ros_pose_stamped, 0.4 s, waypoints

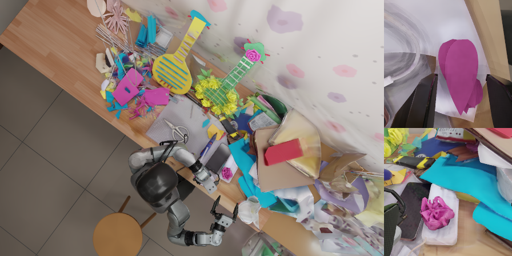R 175 -274 185, 88 40 -26, 40 -91 -6, 82. L 140 -135 29, -21 -19 -96, -98 9 19, 34. Camera 219 21 1373, 5 6 -100, 74 -67 0
right_pose: {position: {x: 0.1747, y: -0.2742, z: 0.1846}, orientation: {x: -0.781, y: -0.144, z: -0.589, w: 0.148}}
right_gripper: {position: 0.0818}
left_pose: {position: {x: 0.1404, y: -0.1354, z: 0.0291}, orientation: {x: 0.673, y: -0.726, z: 0.000, w: 0.142}}
left_gripper: {position: 0.0341}

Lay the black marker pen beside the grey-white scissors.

right_pose: {position: {x: 0.1748, y: -0.2740, z: 0.1847}, orientation: {x: -0.781, y: -0.144, z: -0.589, w: 0.148}}
left_pose: {position: {x: 0.1542, y: -0.1360, z: 0.0402}, orientation: {x: 0.661, y: -0.736, z: 0.018, w: 0.144}}
left_gripper: {position: 0.0340}
